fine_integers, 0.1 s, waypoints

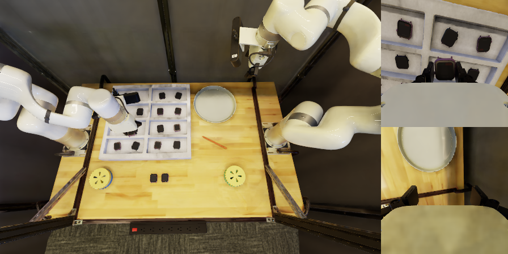R 217 -324 323, 18 1 -98, 98 -11 18, 89. L 0 210 136, 0 0 -100, -19 98 0, 38. Camera -284 -73 886, 37 0 -93, -1 -100 0
21681,-32442,32273,22538,20124,2168,8880,-17,21000,13586,2932,-31229,-6,3769

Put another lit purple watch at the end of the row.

21681,-32441,32273,22538,20124,2168,8880,-11066,17137,9586,1287,-31326,45,2672
